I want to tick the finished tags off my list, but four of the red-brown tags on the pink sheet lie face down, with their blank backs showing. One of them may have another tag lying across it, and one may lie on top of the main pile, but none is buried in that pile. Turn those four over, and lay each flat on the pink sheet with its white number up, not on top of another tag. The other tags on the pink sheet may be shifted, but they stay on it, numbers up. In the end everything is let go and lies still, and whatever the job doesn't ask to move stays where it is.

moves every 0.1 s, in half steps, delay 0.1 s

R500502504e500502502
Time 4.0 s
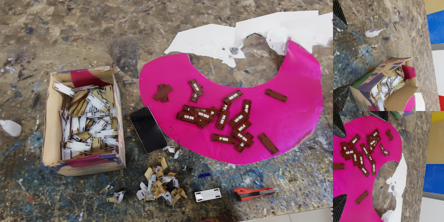C564 R598626296458556571586502550095e599640200 L382630266519559579597499477095e409640172

R497510516500500502500e497504508
R493520533502498504500e495510516
R488528549501496506500e490514525
R480538564501496510500e487518533
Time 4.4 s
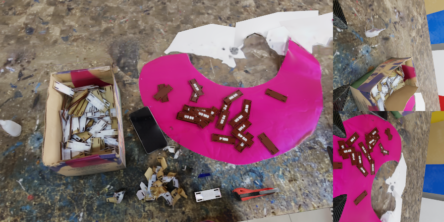C564 R598629301456555571586502551095e598641202 L382630266519559579597499477095e409640172

R467548579503496510500e484520539
R454556590503494510500e480522542
R437562599503492512500e477522550
R420564607503492512500e475522556
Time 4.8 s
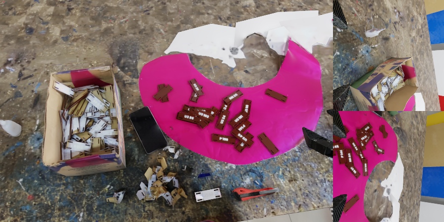C564 R591639318451551571584507553095e595645210 L382630266519559579597499477095e409640172

R402568610501490512500e472520560
R382568608501490510500e470518564
R366568604501490508500e466516563
R351566597501488506500e466512563
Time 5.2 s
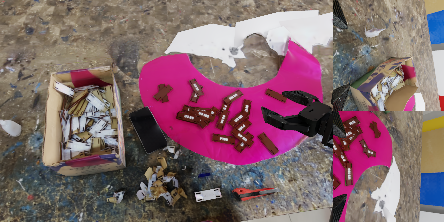C564 R571654340445547569581511557095e590648221 L382630266519559579597499477095e409640172

R343564588502490504500e466510563
R339560576502490500500e464506561
R336558561500490498500e465504559
R341554548500490496500e467500557
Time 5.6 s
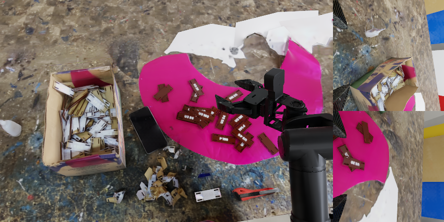C564 R537669359441546566578511562095e583650234 L382630266519559579597499477095e409640172

R352550537503492494500e469498551
R365548526503494494500e472496546
R380546515501494492500e472496542
R397540509503494490500e477494536
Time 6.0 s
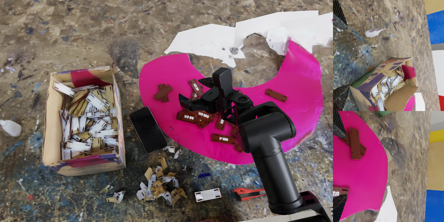C564 R513678364441548565576507565095e578650243 L382630266519559579597499477095e409640172

R415530504505496492500e481494530
R436528500503498492500e484494523
R454520500501498494500e486496519
R470508501e491498513
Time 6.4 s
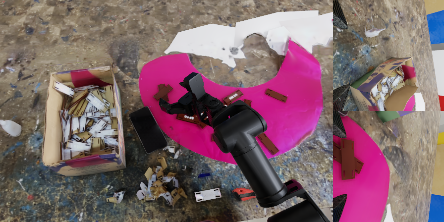C564 R498685365442550565575501566095e574649248 L382630266519559579597499477095e409640172

R490500503e497498506
hold
hold
hold
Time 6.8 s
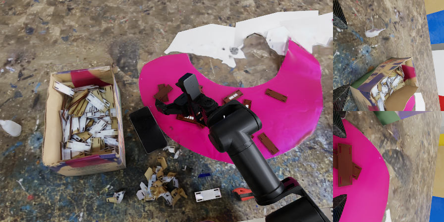C564 R496686365442550564575501567095e573649249 L382630266519559579597499477095e409640172

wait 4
R498502500500500500493
R498504500500500500493
R498506500500500500494
R498506502
R496506500e509494507
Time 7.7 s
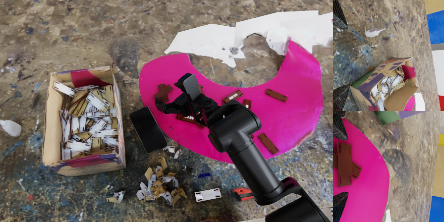C564 R496687365442550565575500567089e573648250 L382630266519559579597499477095e409640172

R494504499e511494509
R500504502
R500504502
R500504502
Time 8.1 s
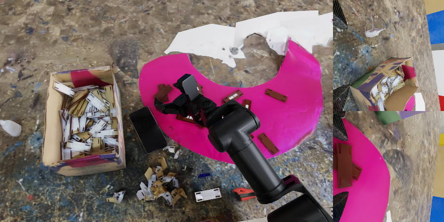C564 R495687365442550564575501567088e574648251 L382630266519559579597499477095e409640172

R498506500
R498504500
R496504500e509494507
R496506500e509494509
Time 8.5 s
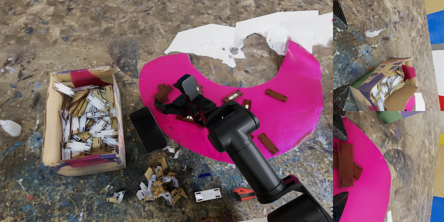C564 R494688365442550564575501567088e574648251 L382630266519559579597499477095e409640172

R502506502
R502504502
R500504500
R500504500
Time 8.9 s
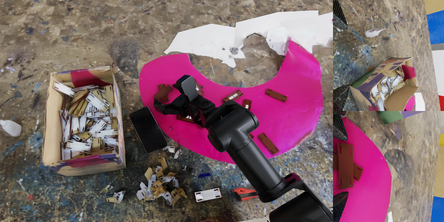C564 R494689366442550565575501567088e575647252 L382630266519559579597499477095e409640172

R500506500
R500506498
R498506498
R498508498
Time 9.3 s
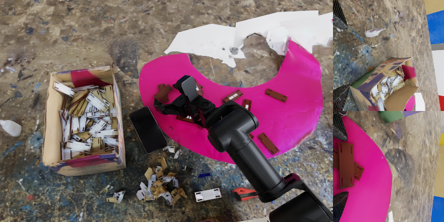C564 R495690366442550565575500566088e575647252 L382630266519559579597499477095e409640172

R498508498e510494505
R496508496e510494505
R502510498
R502510498
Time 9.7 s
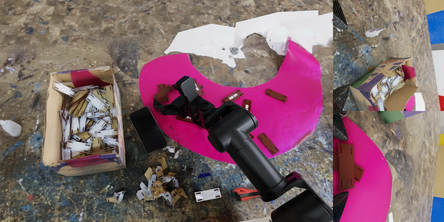C564 R494690366442549565575501567088e576646252 L382630266519559579597499477095e409640172

R504512498
R504514496
R502516496
R500500500500500500500
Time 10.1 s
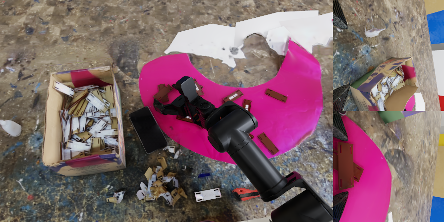C564 R494690366442549565575500567088e576646252 L382630266519559579597499477095e409640172

hold
hold
hold
R500502500500500500483
R500502500500500500483
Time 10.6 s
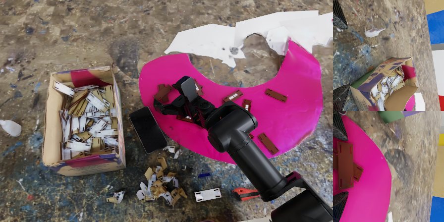C564 R494690366442549565575500567087e576646252 L382630266519559579597499477095e409640172

R500502500500500500485
R502506498498500500492
R502506498498500500492
R502506498498500500492
R502506498
R502506498
R502496498
R502488498
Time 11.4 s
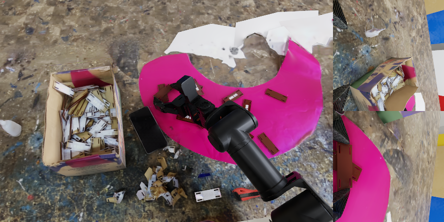C564 R494689366441548565575501567079e576646253 L382630266519559579597499477095e409640172

R500468500
R500450502
R497454508
R497472508
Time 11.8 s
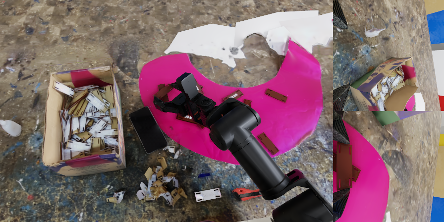C564 R494686365442550564575501567079e577646253 L382630266519559579597499477095e409640172

R500488504
R498486504
R498488504
R498488504
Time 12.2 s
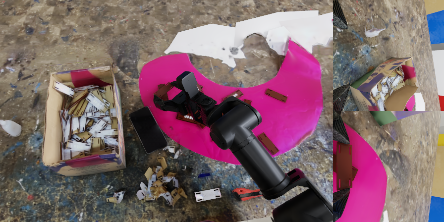C564 R494685366442550564575501567079e577646253 L382630266519559579597499477095e409640172

R500490504
R500492502
R500496502
hold
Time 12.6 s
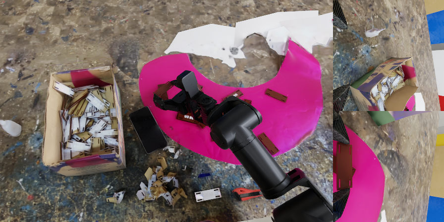C564 R494683366442549565575501567079e577645253 L382630266519559579597499477095e409640172

hold
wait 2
R505492492497492494490
R508484483491486489490
R509476485489478485490
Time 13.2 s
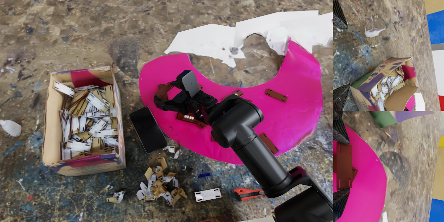C564 R495683364441552561572501569079e579644255 L382630266519559579597499477095e409640172

R509482485486472483490
R513486487486472479490
R515486489488472477490
R513488487488470477490
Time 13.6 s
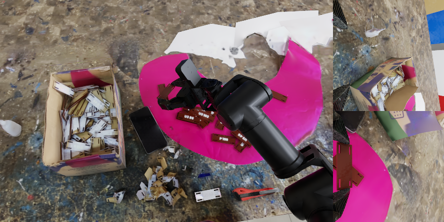C564 R496681359438566542557501582079e583635266 L382630266519559579597499477095e409640172

R515490489488470477490
R515490491490472475490
R517490489492472473490
R515492487494472473490
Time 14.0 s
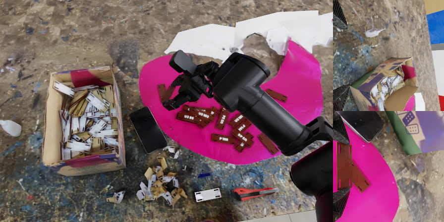C564 R499681355443579522538502592079e583623277 L382630266519559579597499477095e409640172

R515494489494472473490
R513494487494470473490
R511492487498470474490
R509494485498470474490
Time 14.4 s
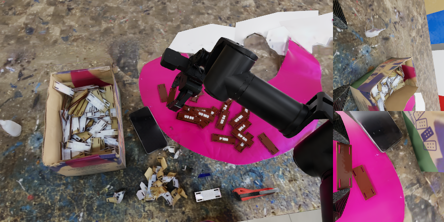C564 R502680352456589507518501598079e581612285 L382630266519559579597499477095e409640172

R510496483499470472490
R509494485501470472490
R507494485502470474490
R509498485505470472490
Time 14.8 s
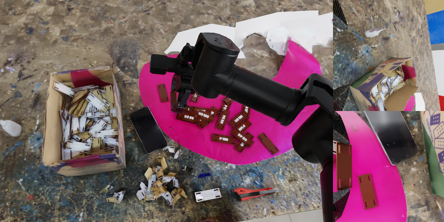C564 R505680348473596499497501600079e576604290 L382630266519559579597499477095e409640172

R510498483505470472490
R506498480504470474490
R506498480506470474490
R508500479508468475490
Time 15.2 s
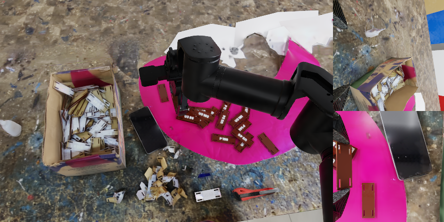C564 R508680344495600499474500597079e572597293 L382630266519559579597499477095e409640172

R508498479508468475490
R510500479508470475490
R508500481510470475490
R508500479512468475490
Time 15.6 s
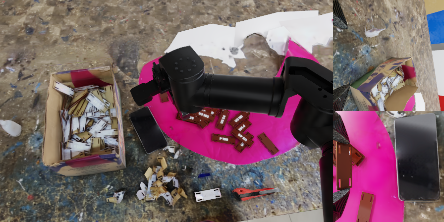C564 R510680341511599505456500590079e569593294 L382630266519559579597499477095e409640172

R508500479514468477490
R508502479514470477490
R510502479516470477490
R508502479516468479490
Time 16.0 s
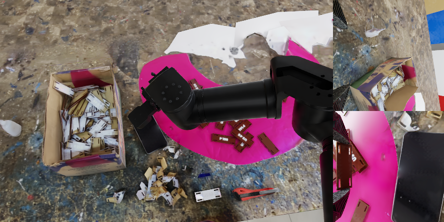C564 R512680338524595520438500578079e567589295 L382630266519559579597499477095e409640172

R510504477516470479490
R512504479520470482490
R510504477520468482490
R510506477520470482490
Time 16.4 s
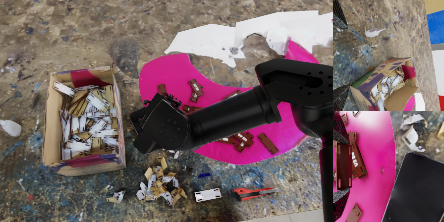C564 R515681334531586541421499561079e564586296 L382630266519559579597499477095e409640172

R510506479520470484490
R510508477521470486490e480500502
R512508479521470486490e476506500
R515520471515476487490
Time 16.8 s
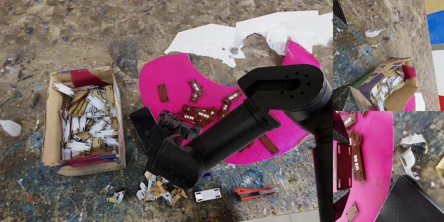C564 R516681332528576559411499545079e560584296 L382630266519559579597499477095e409640172

R514524475513480491490
R508518483509488495490
R505524488500496496490e506532497
R499528494e518540496
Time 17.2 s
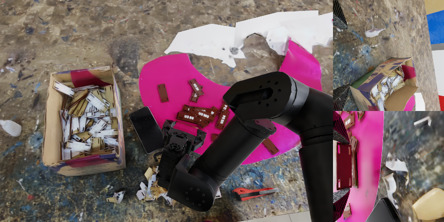C564 R518684328525569568406500534079e555587296 L382630266519559579597499477095e409640172

R506524497
R503516494
R500512496
R500510496500500500516e508518497
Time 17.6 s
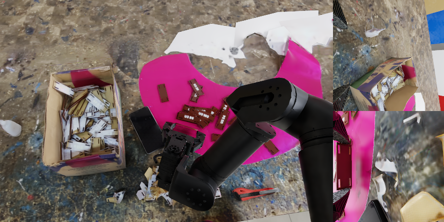C564 R519687328525569568406500535079e558591295 L382630266519559579597499477095e409640172

R498506498500498500516e508514497
R502506496498500500514
R500502498500500500507
hold
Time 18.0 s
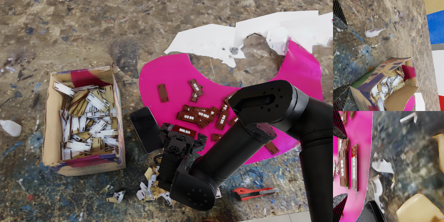C564 R518688328525569568406500534094e559593295 L382630266519559579597499477095e409640172

R500502496
hold
hold
R500484498
R500466500
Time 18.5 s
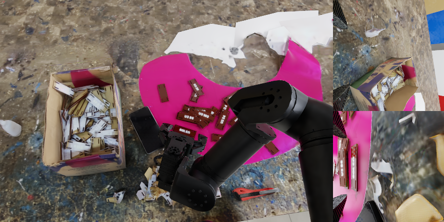C564 R518688328525569568406501534095e559592295 L382630266519559579597499477095e409640172

R516460499500508502500
R534464497500514502500
R553462493498520502500
R565454492498522502500
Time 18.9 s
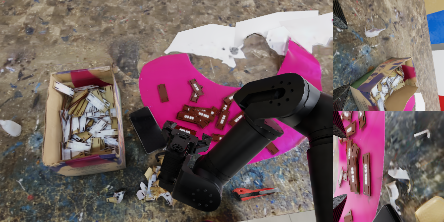C564 R523682326529570565409501540095e561588296 L382630266519559579597499477095e409640172

R559458493498520502500
R549464494500518502500
R526480498500510500500
R508492503
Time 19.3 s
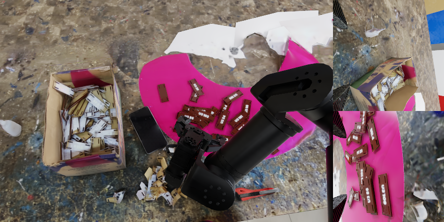C564 R533675324537571560415500552095e567583295 L382630266519559579597499477095e409640172

R502498502
R502496502
R502496502
hold
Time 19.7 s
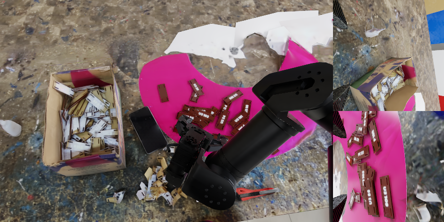C564 R534674324537571559415501553095e568582295 L382630266519559579597499477095e409640172

hold
hold
R514504501500504502500e512502499
R554516505500514504500e543510492
R608532502496526504500e580520481
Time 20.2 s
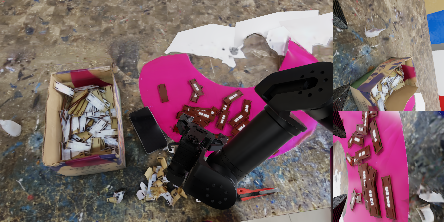C564 R538675325538571559417499555095e573583294 L382630266519559579597499477095e409640172

R656546488494536503500e612526466
R681550472494542503500e625528449
R689552453494544503500e624528437
R674548441496542502500e611524432
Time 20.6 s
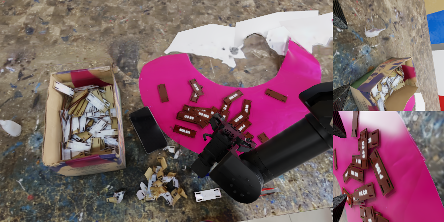C564 R566682323548574547431499573095e590586288 L382630266519559579597499477095e409640172

R642538439496536502500e584520437
R593524454496522500500e554510457
R538510477498510500500e522504480
R509504493
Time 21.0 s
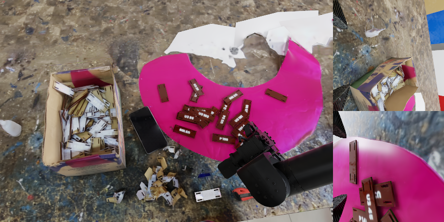C564 R590688314556575535447500585095e606589277 L382630266519559579597499477095e409640172

hold
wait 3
R502502498500500500494
R502504500500500500494
R504504500500500500494
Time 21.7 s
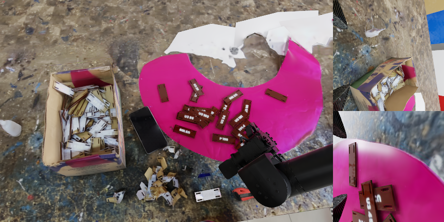C564 R590689313556576534448500585092e606590277 L382630266519559579597499477095e409640172

R504504500
R504504500
R504504500e511512487
R506504503e513512485
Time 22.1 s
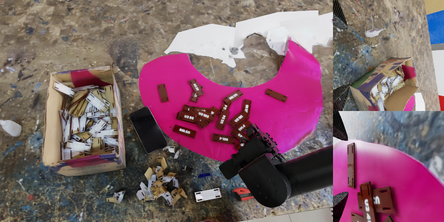C564 R590689314555576535447499585089e607590276 L382630266519559579597499477095e409640172

R510508497
R506506499
R502502500
R502502502
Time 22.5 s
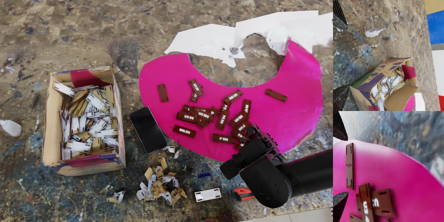C564 R591690313556576535448500585089e608592275 L382630266519559579597499477095e409640172

R502504502
R502506500
R500506500e507512493
R500506502e507512491
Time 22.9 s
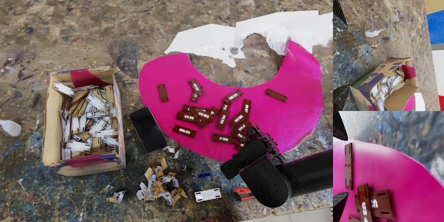C564 R591691314555576535447499585089e608593274 L382630266519559579597499477095e409640172

R504508498
R502506498
R502504500
R500506500
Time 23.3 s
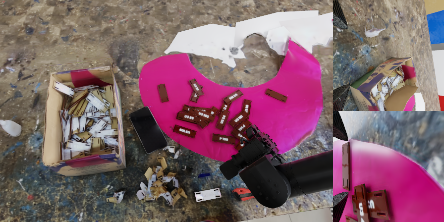C564 R592692313556576534448500585089e609594273 L382630266519559579597499477095e409640172

R500500500
hold
hold
hold
R500498500500500500482
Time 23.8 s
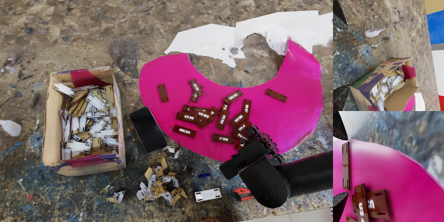C564 R592692314556576535448499585089e609594273 L382630266519559579597499477095e409640172

R500496500500500500482
R500498502500500500484
R502500502500500500489
R500490502500498500491
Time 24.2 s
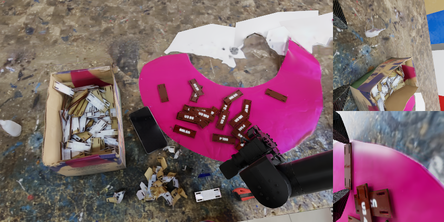C564 R591691313556576534448500586079e609593273 L382630266519559579597499477095e409640172

R500480502500498500492
R502464502502500500493
R502454502
R502468502
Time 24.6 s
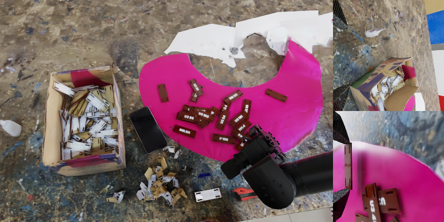C564 R591687313556576534448500585079e611591272 L382630266519559579597499477095e409640172

R502486504
hold
hold
hold
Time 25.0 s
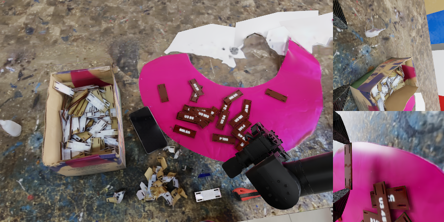C564 R592684313555576535448499585079e612588271 L382630266519559579597499477095e409640172

R500490504495506506490
R499482508491510513490
R494478520492514523490
R497482516491518527490
R498482518491520527490
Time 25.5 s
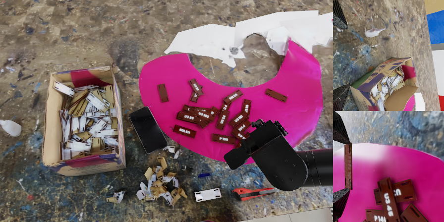C564 R591682313549584524454502589079e617586265 L382630266519559579597499477095e409640172

R500486518491520527490
R502486522493520530490
R502488518493520530490
R504488520495520530490
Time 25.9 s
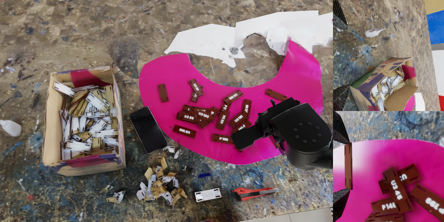C564 R590681315532594510466502594079e622584258 L382630266519559579597499477095e409640172

R504490520495520530490
R504490518495520528490
R504492518497520528490
R504494518497520530490
